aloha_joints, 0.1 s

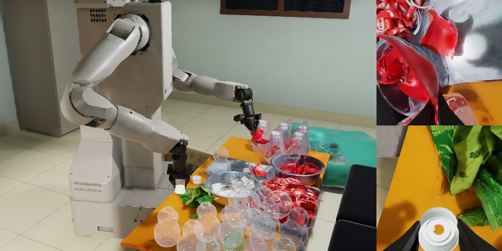R joints 22 -69 28 116 17 -23 50, 250 -319 121, -3 20 -98, 99 10 -1, 40. L joints 13 37 -33 -99 -44 -9 61, 549 139 201, 29 -42 -86, -71 50 -49, 3. Torso joints -584. Base. Camera 526 -1786 935, -15 93 -34, 99 16 0
[0.231, 0.643, -0.569, -1.720, -0.762, -0.155, 1.068, 0.03, 0.377, -1.207, 0.484, 2.030, 0.292, -0.395, 0.871, 0.45, -0.584, 0.000, 0.000, 0.000]

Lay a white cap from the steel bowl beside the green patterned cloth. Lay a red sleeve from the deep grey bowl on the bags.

[0.196, 0.678, -0.559, -1.743, -0.759, -0.249, 0.969, 0.00, 0.461, -1.259, 0.456, 2.045, 0.262, -0.368, 0.781, 0.32, -0.584, 0.000, 0.000, 0.000]
